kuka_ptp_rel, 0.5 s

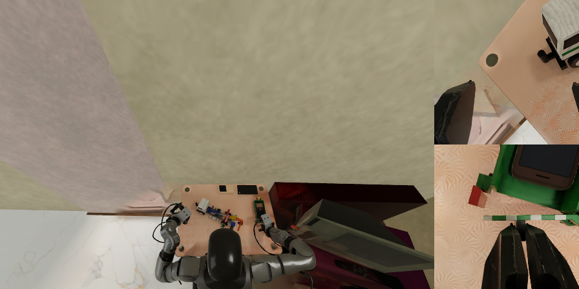R joints -38 -89 72 -15 87 14 -8, 233 -248 36, 46 15 -88, 33 -94 1, 6. L joints -3 44 24 -49 15 56 -63, 275 216 176, 77 -27 -57, -58 -66 -47, 71. Camera -55 50 1145, 64 0 -77, 2 -100 2

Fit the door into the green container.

R: PTP_REL {A1 -0.27, A2 3.44, A3 -1.76, A4 -2.14, A5 11.01, A6 -1.28, A7 -14.38}
R: GRIP(0.0)
L: GRIP(71.4)
